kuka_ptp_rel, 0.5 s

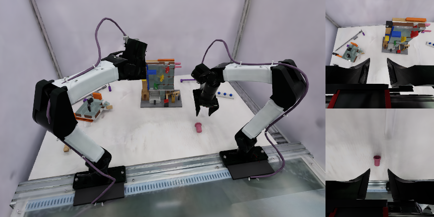R joints 33 73 52 -51 10 36, 211 -182 106, 35 1 -94, -9 -99 -5, 56. L joints -44 71 69 -29 -38 -19, 318 131 286, 91 -2 -41, -4 -100 -3, 54. Camera -472 137 727, 76 -14 -63, -17 -98 0

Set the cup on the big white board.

R: PTP_REL {A1 -0.35, A2 10.05, A3 1.40, A4 0.92, A5 -4.32, A6 2.19}
R: GRIP(56.1)
L: PTP_REL {A1 16.06, A2 -9.85, A3 -5.69, A4 -2.37, A5 14.37, A6 6.60}
L: GRIP(54.2)
